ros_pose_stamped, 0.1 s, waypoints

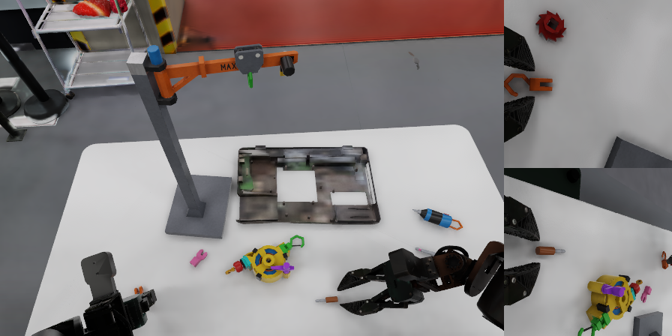R 351 -165 20, -4 76 -65, 100 4 0, 29. L 346 305 28, 44 16 -88, 35 -94 0, 33. Camera 144 -2 845, 56 5 -82, 1 -100 -5
right_pose: {position: {x: 0.3508, y: -0.1646, z: 0.0202}, orientation: {x: -0.628, y: -0.655, z: -0.289, w: 0.305}}
right_gripper: {position: 0.0291}
left_pose: {position: {x: 0.3461, y: 0.3051, z: 0.0277}, orientation: {x: -0.955, y: -0.172, z: -0.237, w: 0.042}}
left_gripper: {position: 0.0327}

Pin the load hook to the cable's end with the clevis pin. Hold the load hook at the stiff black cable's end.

right_pose: {position: {x: 0.3470, y: -0.1580, z: 0.0185}, orientation: {x: -0.627, y: -0.656, z: -0.289, w: 0.306}}
right_gripper: {position: 0.0282}
left_pose: {position: {x: 0.3490, y: 0.3047, z: 0.0235}, orientation: {x: -0.956, y: -0.170, z: -0.236, w: 0.042}}
left_gripper: {position: 0.0340}
